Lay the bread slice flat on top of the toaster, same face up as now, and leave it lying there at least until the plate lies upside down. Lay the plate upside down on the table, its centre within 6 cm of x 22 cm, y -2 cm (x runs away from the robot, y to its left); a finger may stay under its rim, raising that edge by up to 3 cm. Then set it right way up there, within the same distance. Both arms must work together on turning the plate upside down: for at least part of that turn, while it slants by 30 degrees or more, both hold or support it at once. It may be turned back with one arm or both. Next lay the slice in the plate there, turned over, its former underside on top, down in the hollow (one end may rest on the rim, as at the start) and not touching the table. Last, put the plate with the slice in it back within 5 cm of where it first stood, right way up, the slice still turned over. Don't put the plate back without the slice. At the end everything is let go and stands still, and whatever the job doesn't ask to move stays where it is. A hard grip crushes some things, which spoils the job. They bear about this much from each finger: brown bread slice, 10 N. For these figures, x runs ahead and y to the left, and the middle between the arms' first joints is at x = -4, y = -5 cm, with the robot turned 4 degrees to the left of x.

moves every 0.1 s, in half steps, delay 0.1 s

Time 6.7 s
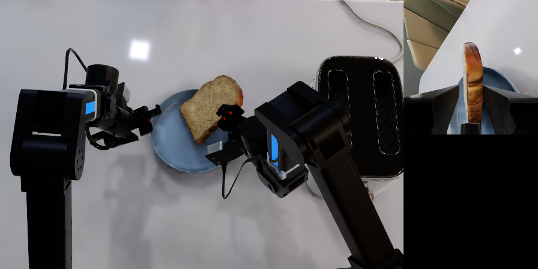C570 R522771364462551577558578477031 L476776349538592508411539478033

R494478506497510512494
R498472506495518522494
R498468504494524528494
R498468504494526530494
R498468504492526532495
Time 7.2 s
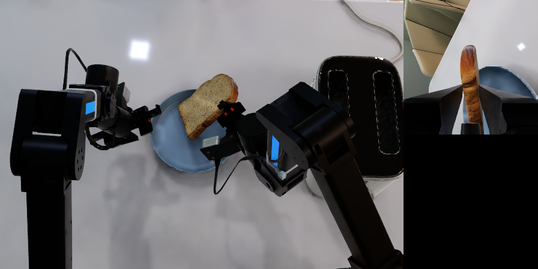C570 R521767364464550579546583469022 L476776349538592508411539478033

R500466506494524532500
R500464506494524532500
R500466506494526532507
R498474506497518522500
R500486504499510512500
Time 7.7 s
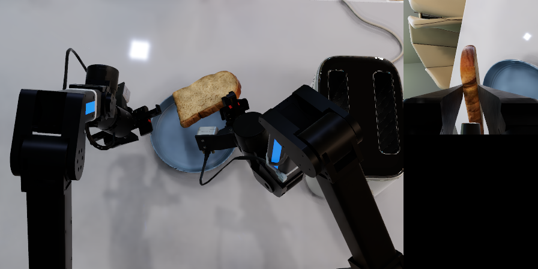C570 R521761364467547582521588458021 L476776349538592508411539478033

R500492504502504504500
R498490506
R498490506
R498490506
R498492504
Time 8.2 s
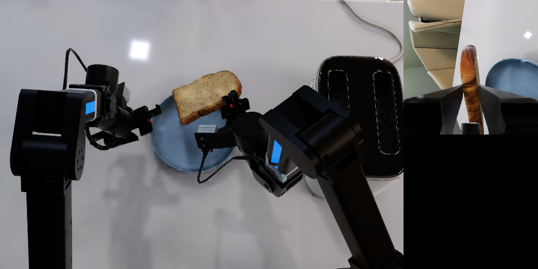C570 R521761364468547582518588457021 L476776349538592508411539478033

R498492504
R498494502
R498496502
hold
hold
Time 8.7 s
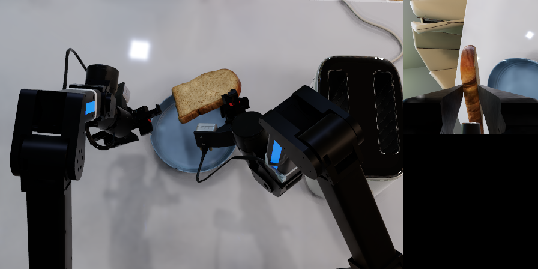C570 R521760364468546583517589457021 L476776349538592508411539478033

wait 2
R504488500498506500500
R508478501498510500500
R518468501496524500500
R528468500492536497500
R538466499492546497500
R544468497492550497500
